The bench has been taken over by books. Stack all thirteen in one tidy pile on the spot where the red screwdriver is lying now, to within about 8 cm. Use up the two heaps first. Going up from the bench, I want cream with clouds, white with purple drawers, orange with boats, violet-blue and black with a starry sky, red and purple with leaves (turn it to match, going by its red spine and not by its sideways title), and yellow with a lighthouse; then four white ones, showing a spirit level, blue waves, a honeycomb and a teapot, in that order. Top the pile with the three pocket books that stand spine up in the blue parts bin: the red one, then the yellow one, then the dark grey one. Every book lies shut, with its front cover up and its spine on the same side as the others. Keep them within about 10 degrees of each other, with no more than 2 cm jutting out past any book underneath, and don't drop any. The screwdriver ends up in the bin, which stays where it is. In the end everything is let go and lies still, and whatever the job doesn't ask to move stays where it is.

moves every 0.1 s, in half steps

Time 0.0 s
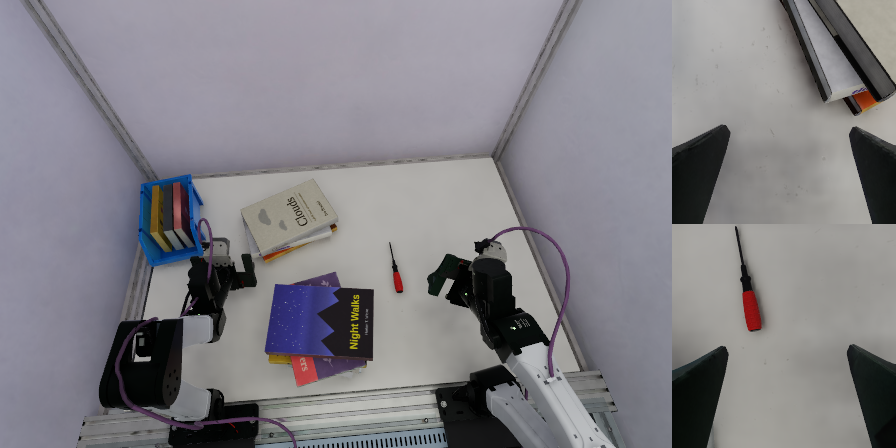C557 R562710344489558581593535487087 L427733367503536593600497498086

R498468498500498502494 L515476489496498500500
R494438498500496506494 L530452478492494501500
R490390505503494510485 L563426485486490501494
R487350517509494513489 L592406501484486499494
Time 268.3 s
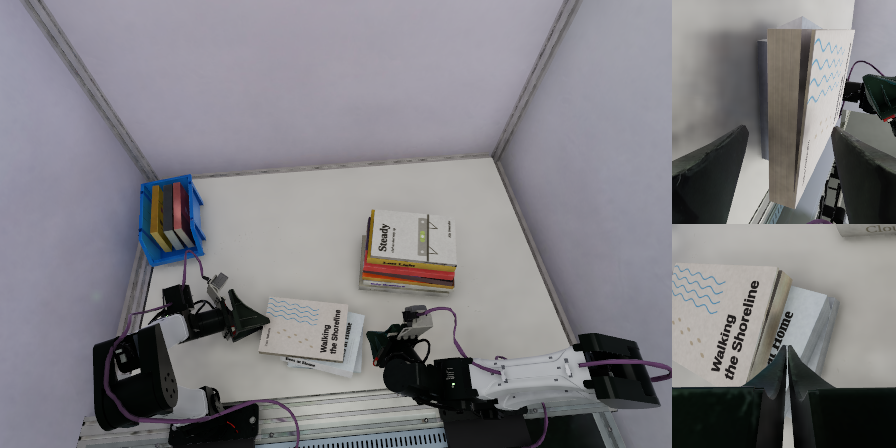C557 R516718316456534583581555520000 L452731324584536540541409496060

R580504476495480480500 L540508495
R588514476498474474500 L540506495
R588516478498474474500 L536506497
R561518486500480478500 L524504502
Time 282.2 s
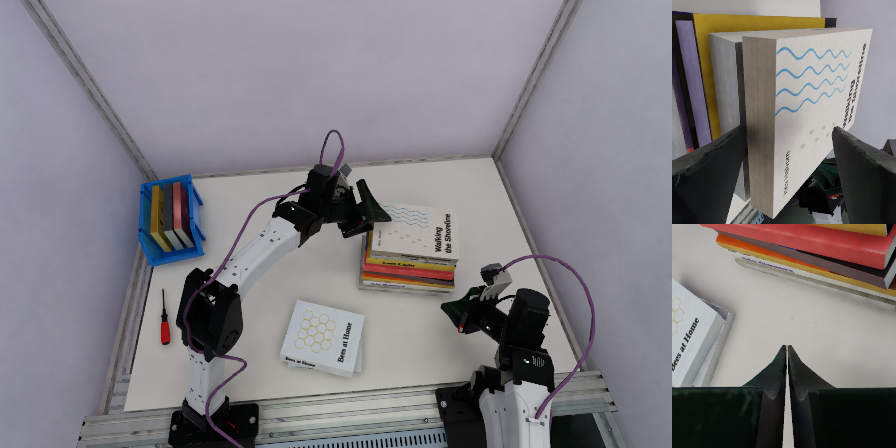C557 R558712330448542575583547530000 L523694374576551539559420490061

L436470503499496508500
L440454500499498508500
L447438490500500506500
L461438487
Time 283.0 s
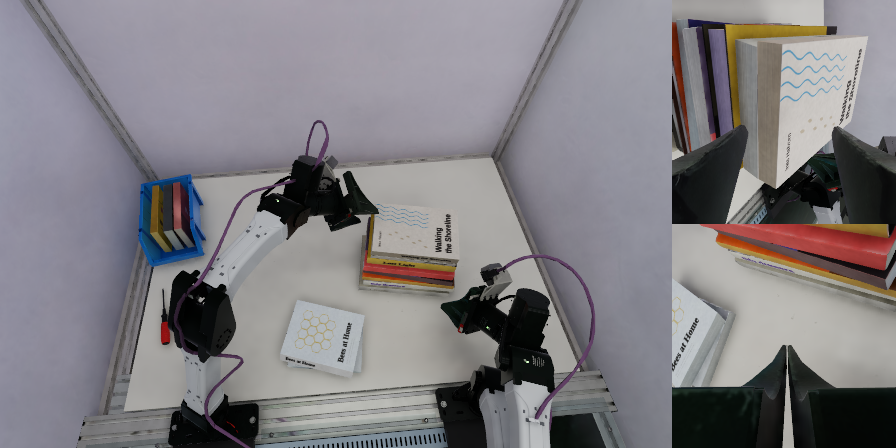C557 R558712330448542575583547530000 L516690376575553541561421491061

L479474486
L481474489
L485478491
L492488495
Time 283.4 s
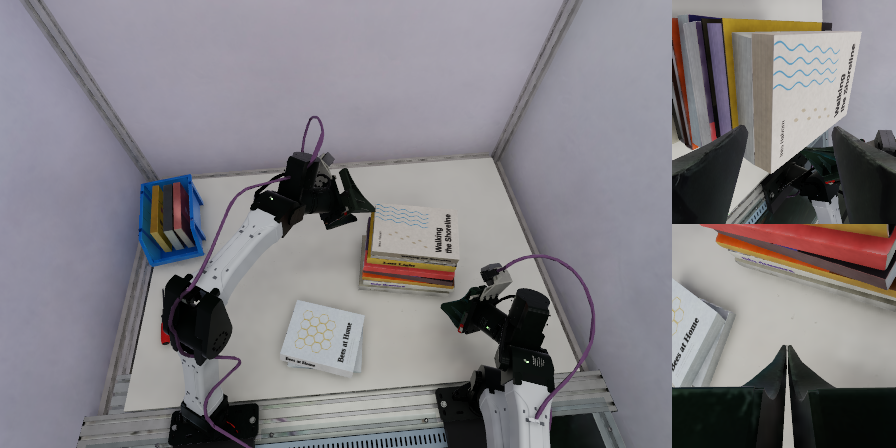C557 R558712330448542575583547530000 L513685374574553541561421490061

L498504496
L502514500
L502516500
L502514502
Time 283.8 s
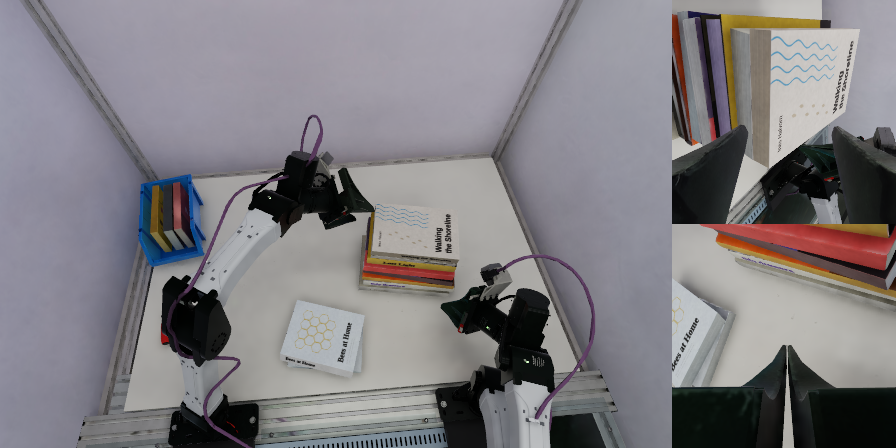C557 R558712330448542575583547530000 L513685374574553541561422490061

L502512502
L502512502
L502512502
L502512502
L502512502
L502512502
R472508496496502498500 L479518484498502502500
R444516492494504496500 L456526465496506500500
R446514494494506496500 L456522465496506500500
R455524507494518498500 L449506460502506498500
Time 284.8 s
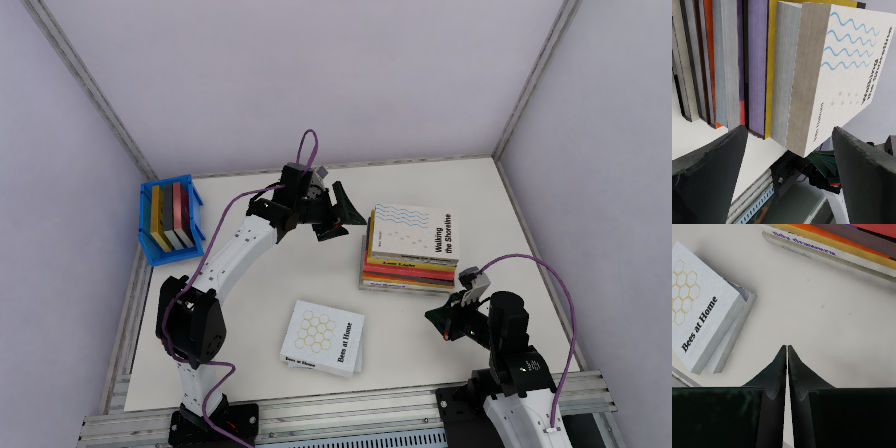C557 R548713326443545568581546537000 L507694370573558536564423496061

R468532526494532498500 L451490460510508495500
R450540524494528496500 L444506446510510495500
R438542520496524498500 L440516447510512495500
R444536528500530500500 L439522453511510493500
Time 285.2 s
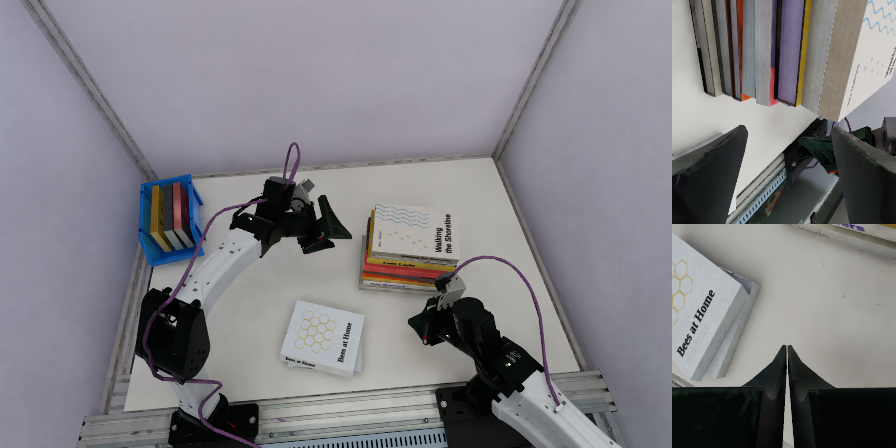C557 R537722324446554565584544533000 L498699363574558534563423494061

R442530528506532502500 L441524458511512493500
R462508529510528507500 L462510469511510493500
R459502519513526511500 L462506469511510493500
R455500507513524515500 L458510467513510491500
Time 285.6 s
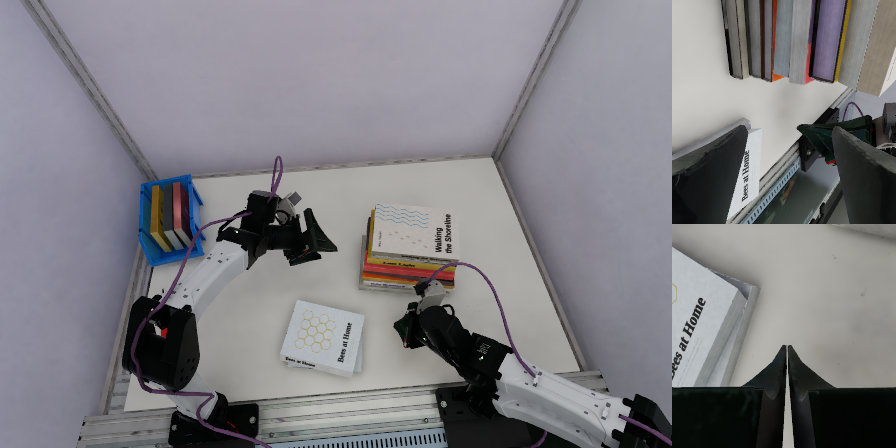C557 R530727324452556567587541527000 L490705358576557532562422493061

R441510490511520515500 L445524456511510491500
R456510493507516511500 L456512469509508493500
R469512492507520511500 L458512471511508491500
R473506486509520513500 L458514467511510489500
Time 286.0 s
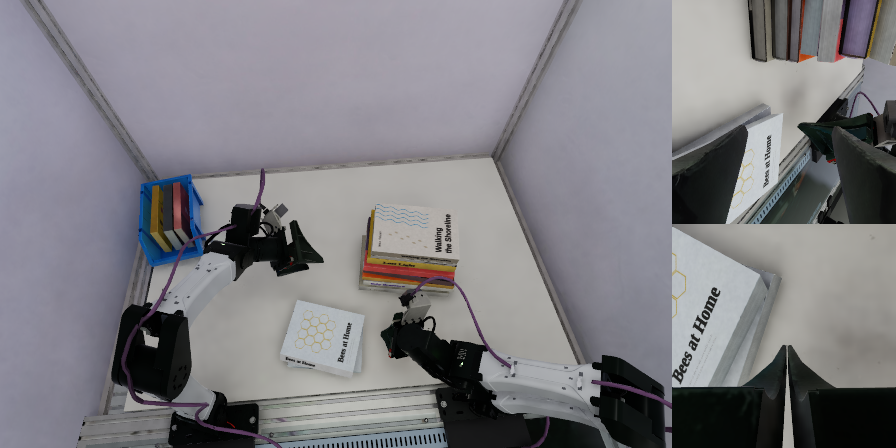C557 R522732320453556568587541526000 L482710353578555531560420492061

R460508469509516515500 L447528452507510488500
R475508480507516511500 L460516465507508490500
R486508493505518508500 L460514467509506491500
R488496501507520513500 L461518461511508489500
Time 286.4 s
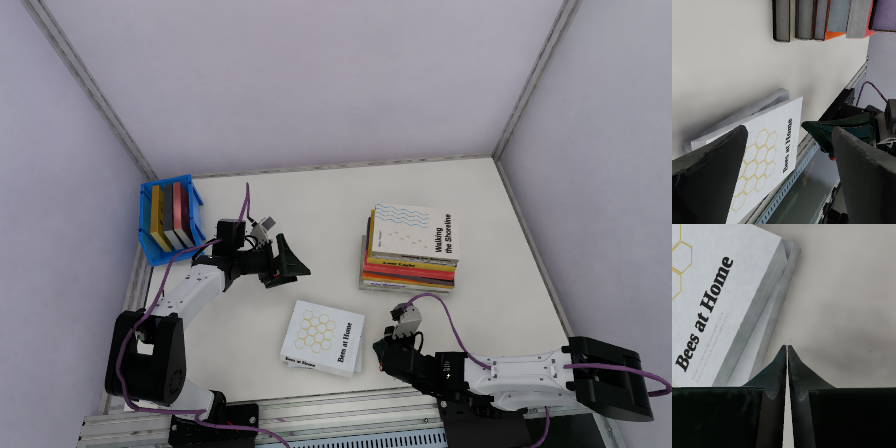C557 R518736314454556569588541525000 L474716348580553530557418491061

R480492497507516515500 L450530448507508486500
R484494499505512510500 L461518463507506488500
R489486507505512510500 L463520463507506488500
R491476511507510513500 L465522457509508487500
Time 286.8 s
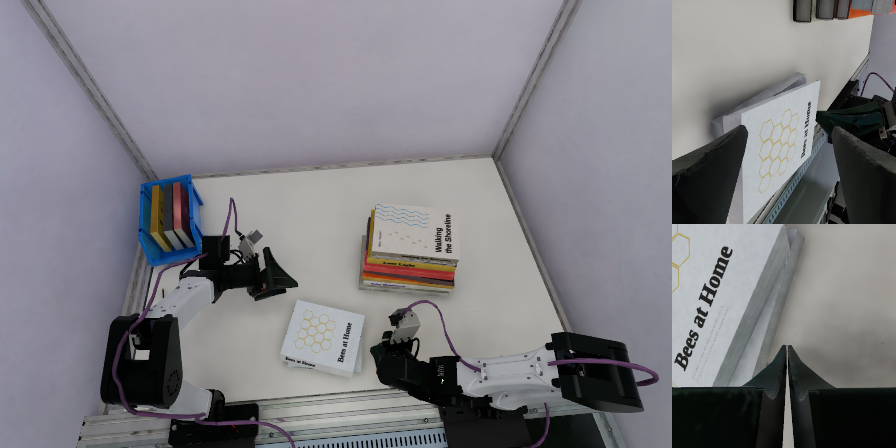C557 R517738313456556570588541523000 L467722343582549530554416492061

R491476511507508511500 L456534445507506484500
R491478509507508509500 L465522457505506486500
R493480508508506507500 L467524459507506486500
R493482508506506506500 L469528456507508484500
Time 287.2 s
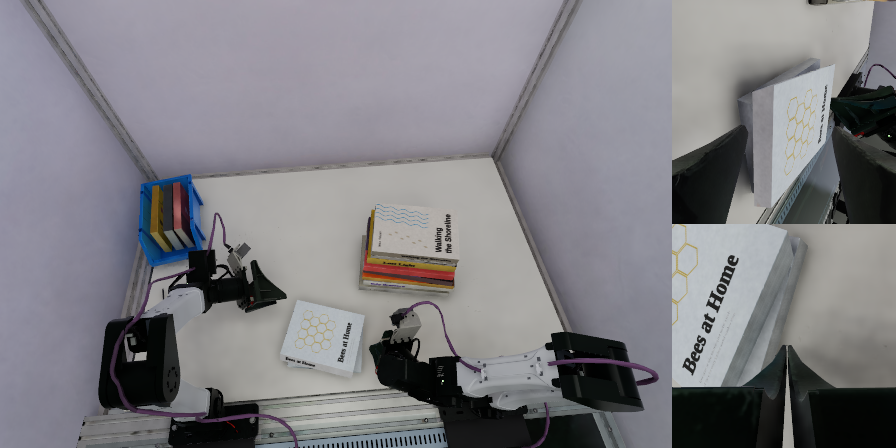C557 R516737313456553572588543522000 L460727338583545532550414490061

R496486506504504504500 L462546439501506484500
R498490504 L465562431495504482500
R498496502 L477560430495506482500
L494542441497508484500
